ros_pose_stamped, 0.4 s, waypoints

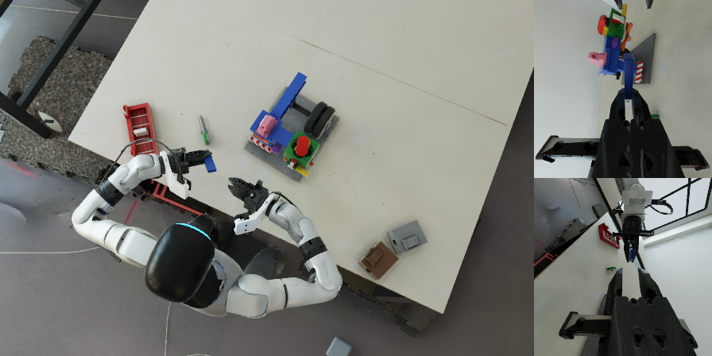R 240 24 176, 14 97 -18, 46 10 88, 26. L 287 120 150, 63 -72 -29, -48 -8 -87, 10. Camera 27 -169 1398, 21 9 -97, 41 -91 0
right_pose: {position: {x: 0.2398, y: 0.0238, z: 0.1760}, orientation: {x: -0.230, y: -0.734, z: -0.631, w: 0.100}}
right_gripper: {position: 0.0260}
left_pose: {position: {x: 0.2874, y: 0.1198, z: 0.1505}, orientation: {x: -0.436, y: 0.673, z: -0.591, w: 0.088}}
left_gripper: {position: 0.0096}

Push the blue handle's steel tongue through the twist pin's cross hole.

right_pose: {position: {x: 0.2445, y: 0.0225, z: 0.1796}, orientation: {x: -0.234, y: -0.731, z: -0.635, w: 0.095}}
right_gripper: {position: 0.0256}
left_pose: {position: {x: 0.2876, y: 0.1198, z: 0.1505}, orientation: {x: -0.436, y: 0.673, z: -0.591, w: 0.089}}
left_gripper: {position: 0.0000}
